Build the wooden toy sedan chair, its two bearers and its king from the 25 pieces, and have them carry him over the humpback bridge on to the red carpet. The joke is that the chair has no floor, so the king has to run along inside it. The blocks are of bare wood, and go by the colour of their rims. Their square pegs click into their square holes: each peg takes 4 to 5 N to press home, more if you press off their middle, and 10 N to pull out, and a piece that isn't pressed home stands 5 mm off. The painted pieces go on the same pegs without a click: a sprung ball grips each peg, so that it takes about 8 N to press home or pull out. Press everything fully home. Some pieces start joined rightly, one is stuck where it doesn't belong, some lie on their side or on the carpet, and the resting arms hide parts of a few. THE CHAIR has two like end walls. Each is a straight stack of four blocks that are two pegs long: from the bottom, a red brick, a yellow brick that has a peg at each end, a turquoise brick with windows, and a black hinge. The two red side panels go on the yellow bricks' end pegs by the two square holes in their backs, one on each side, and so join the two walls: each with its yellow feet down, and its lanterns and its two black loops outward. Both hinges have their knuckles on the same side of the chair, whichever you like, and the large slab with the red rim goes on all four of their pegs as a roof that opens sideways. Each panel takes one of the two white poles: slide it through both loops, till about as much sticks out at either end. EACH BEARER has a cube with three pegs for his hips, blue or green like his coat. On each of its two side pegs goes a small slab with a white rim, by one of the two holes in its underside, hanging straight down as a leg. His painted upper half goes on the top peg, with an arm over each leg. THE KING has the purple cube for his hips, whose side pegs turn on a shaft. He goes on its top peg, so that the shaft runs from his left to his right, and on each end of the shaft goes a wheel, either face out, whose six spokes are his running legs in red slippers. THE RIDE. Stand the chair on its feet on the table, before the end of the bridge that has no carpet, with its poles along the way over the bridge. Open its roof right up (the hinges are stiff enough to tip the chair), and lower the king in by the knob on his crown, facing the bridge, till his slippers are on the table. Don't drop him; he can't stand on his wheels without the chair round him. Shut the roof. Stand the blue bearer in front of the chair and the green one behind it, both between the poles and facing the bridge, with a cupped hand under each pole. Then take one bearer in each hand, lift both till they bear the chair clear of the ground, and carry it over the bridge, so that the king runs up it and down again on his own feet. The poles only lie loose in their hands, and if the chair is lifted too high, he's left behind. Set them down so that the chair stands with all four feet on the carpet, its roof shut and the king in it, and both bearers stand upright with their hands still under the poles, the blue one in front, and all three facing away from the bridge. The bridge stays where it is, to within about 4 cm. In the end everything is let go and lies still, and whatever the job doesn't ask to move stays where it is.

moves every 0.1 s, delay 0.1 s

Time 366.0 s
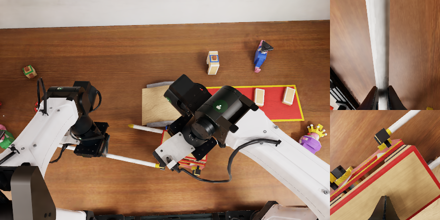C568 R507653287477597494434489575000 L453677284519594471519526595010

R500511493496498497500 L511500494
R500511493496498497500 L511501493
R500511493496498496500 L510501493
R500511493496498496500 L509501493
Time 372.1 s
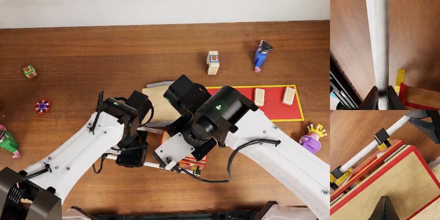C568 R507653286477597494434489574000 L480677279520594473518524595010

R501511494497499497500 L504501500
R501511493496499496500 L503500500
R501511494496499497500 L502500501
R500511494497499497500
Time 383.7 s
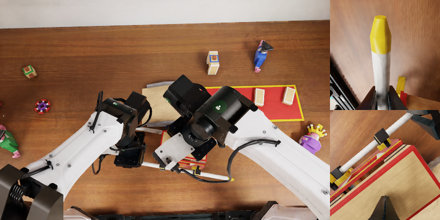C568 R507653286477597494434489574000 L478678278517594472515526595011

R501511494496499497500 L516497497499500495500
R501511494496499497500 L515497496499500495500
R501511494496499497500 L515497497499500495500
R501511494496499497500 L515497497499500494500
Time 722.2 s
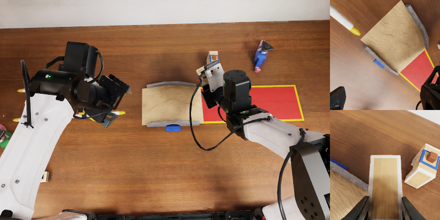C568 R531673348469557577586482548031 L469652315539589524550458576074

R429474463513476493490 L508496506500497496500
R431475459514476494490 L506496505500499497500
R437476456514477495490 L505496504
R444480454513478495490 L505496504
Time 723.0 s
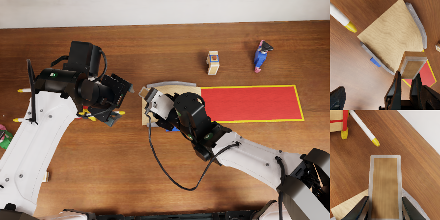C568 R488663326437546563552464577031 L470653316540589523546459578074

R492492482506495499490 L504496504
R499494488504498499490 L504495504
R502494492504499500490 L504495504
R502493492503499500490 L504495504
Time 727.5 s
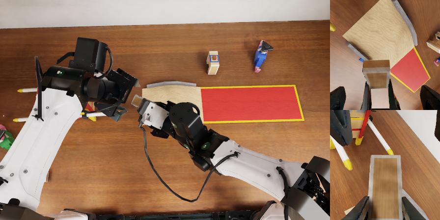C568 R485661320434543562546459578030 L475652320543586527546453575074

R500498500 L504527499496499502500
R500498500 L501528495494499503500
R500498500 L499527495494499503500
R500498501 L499526495495499503500
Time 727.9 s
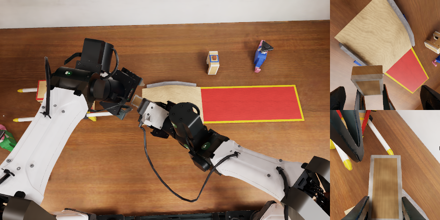C568 R485661320434543562546459578030 L477654322544585528546451574074

R501498501 L499526495495499503500
R501498501 L498526494494499504500
R500498500 L497525494494499504500
R500498500 L497525495495499504500
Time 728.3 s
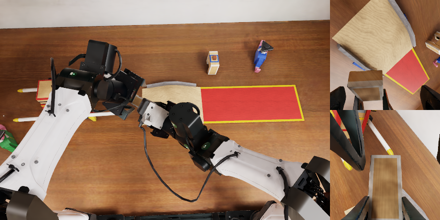C568 R485661320434543562546459578030 L478656323544585528546452575074

R500498500 L496523494495499503500
R500498500 L496522493495499503500
R500498500 L495520492495499503500
R500498500 L495519493495499503500
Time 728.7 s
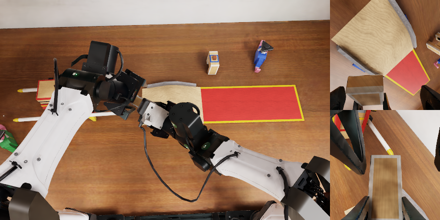C568 R485661320434543562547459578030 L479658323544585528546452575074

R500498500 L495519493495499503500
R500498500 L495518493495499503500
L495518493495499503500
L495518493495499503500
L495518493495499503500
L495518493495499503500
L496516494496499503500
L497510496498500502500
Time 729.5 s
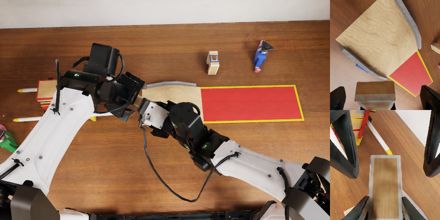C568 R485660320434543562547458578030 L478660322543587526546455576074

L498504499
L499502500
hold
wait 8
L500500500500500500460
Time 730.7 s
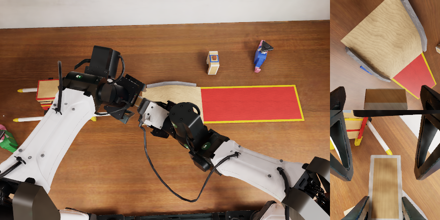C568 R485660320434543562547458578030 L478662322542587525546456577074

L500500500500500500460
L500500500500500500460
L500500500500500500464
L499501498499500501470
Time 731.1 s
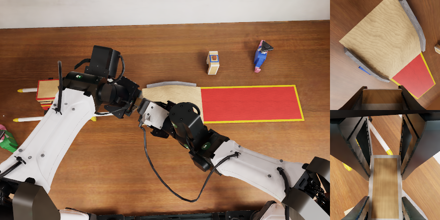C568 R485660320434543562547459578030 L478662322542587525546455577031

L499501498499500501470
L499500499499500501470
L499501498
L500500498
L500500498
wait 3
R500498501
R500497501
R500497501501500501536
R500497501501500501536
R500497500500500501528
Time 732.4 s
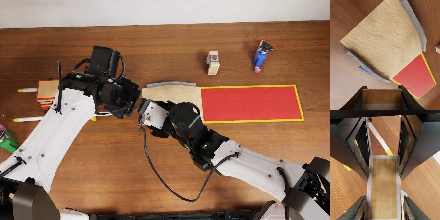C568 R485660320434542562547458578051 L478662321541588524547457577031

L501497503
L501496503
R500502499 L501496503
R500502499 L501496503
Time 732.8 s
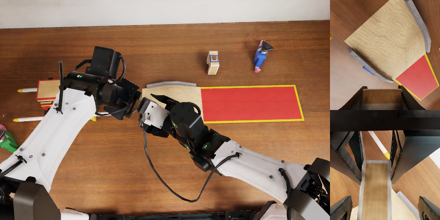C568 R485659320434541563547458577065 L477663321541588523547458578031

R500503499 L501496503
R500503499 L501496503
R500503499 L501496503
R500503499 L501496503
R500503499 L501497503
R500502499 L501497503
R500502499 L501497503
R500502499 L501497503
R500502499 L501497503
R500502500 L501497503
R500502500 L501497502
R500502499 L501497502
R500502499 L501497501
R500502500 L501497501
R500502500 L501497501
R500502499 L501497501
R500502500 L501497502
R500502500 L501497501
R500502500 L501498501
R500502500
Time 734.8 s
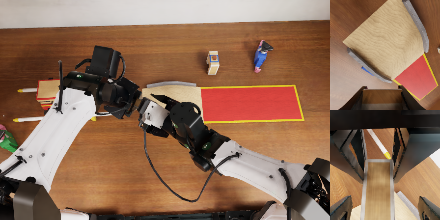C568 R485659320434541563548458577065 L477663321541588524547457577031

R500502500
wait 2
R503499497
R506497494
R511493489
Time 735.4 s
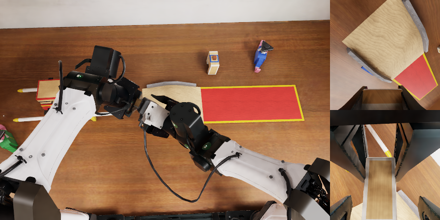C568 R485659320434542562547459578065 L478662321541588524547457577031

R516492485
R519496481
R519499481
R518501482
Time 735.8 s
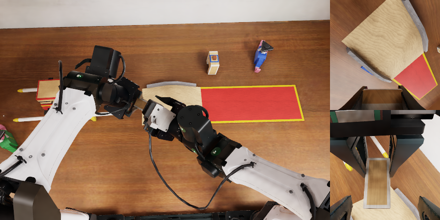C568 R489654316434540563548458577065 L478662321541588524547457577031

R516501484
R511505489
R507508493
R505511495
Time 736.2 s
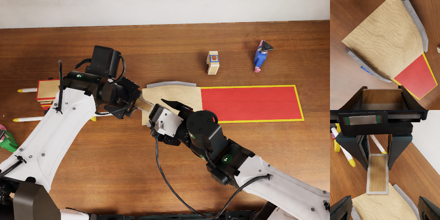C568 R493651313433539563548458577065 L478662321541588524547457577031

R505512495498500497500
R504511496
R504510496
R503509496
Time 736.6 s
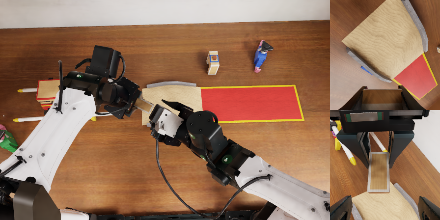C568 R493651312434540563548458577065 L478662321541588524547457577031

R503509496
R503509496
R503509496
R503509496
R503509496
R502505497
R501502498
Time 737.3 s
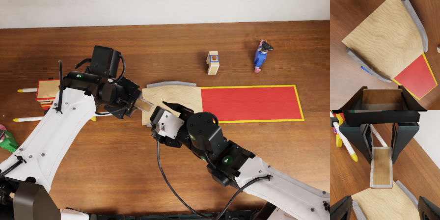C568 R494653312434542562547459578065 L478662321541588524547457577031

hold
hold
R500502499
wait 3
R511497496497502500500 L490487502501499500490
R522494493495505500500 L481474504501497501490
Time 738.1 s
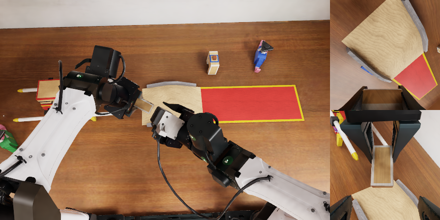C568 R494654311434543562547459578065 L478662322541588524547457577031

R540488495489512502500 L457468502501494503490
R552485499485518504500 L435468502502492505490
R559485498481523507500 L421475495502490506490
R558481496481526509500 L418480490503491507490
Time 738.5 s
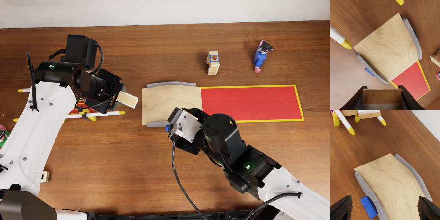C568 R510655307445556562555469577065 L463653322537589526540459582031

R555477492482527511500 L419487480501492507490
R551473489484528512500 L421490474500493508490
R544474487487526512500 L424493467499493508490
R537477486489523511500 L426495461499493508490
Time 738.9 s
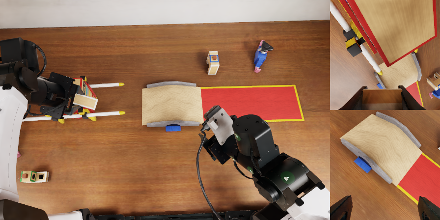C568 R532655301462570560577487563065 L436650316528591530528463588031

R526480488493518510500 L430497453498492507490
R519482491495515508500 L434501446496492506490
R511483495497510507500 L442506438494493504490
R507484498499508506500 L447510433492493503490
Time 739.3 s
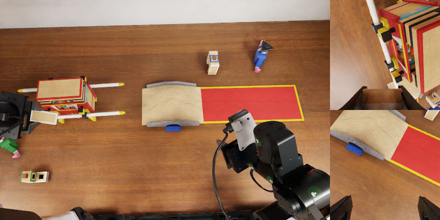C568 R542653294471576558588498547065 L411648302519593532515465593031

R502485501501505505500 L456517427490493499490
R499486503501503504500 L464522423488493495490
R498487505502502503500 L475539432484495485490
R498487505502501503500 L483554444480497477490
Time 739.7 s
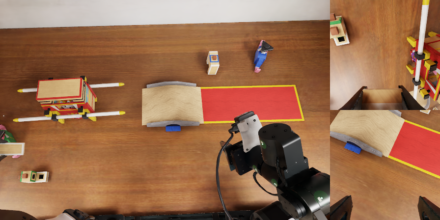C568 R544653293472576558590501543065 L394650279515595527500472596031

R498487505502501502500 L494565465479501472490
R498487505 L502563479480503473490
R498487505 L507548488486504481490
R498487505 L508537490490503488490
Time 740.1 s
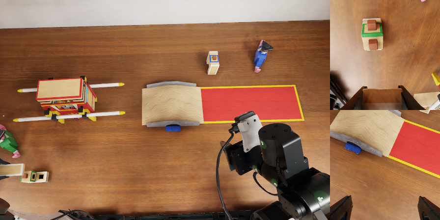C568 R544653293472576558590501543065 L390669270540591510492492599031

R498487505 L507524491494503494490
R499490504 L509519491495502495490
R499495502 L511515490495502494490
R500498501 L511512491495502494490
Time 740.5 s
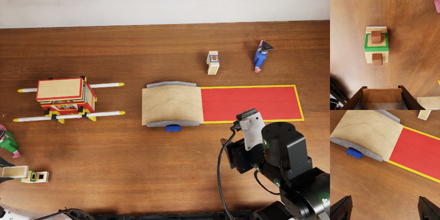C568 R544649294471574561591501542065 L389674270543590508492495600031

L511511491495502494490
L511511491495502494490
L511510491496502495490
L511510491496502495490
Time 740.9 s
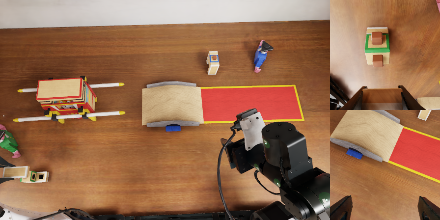C568 R544649294471574561591502542065 L389675270543590507492496600031

L511509492496502495490
L511509492496502495490
L510509492496502495490
L511509492496502495490
L510509492496502495490
L510509492496502495490
L510509492496502495490
L510509492496502495490
L514512489494502493490
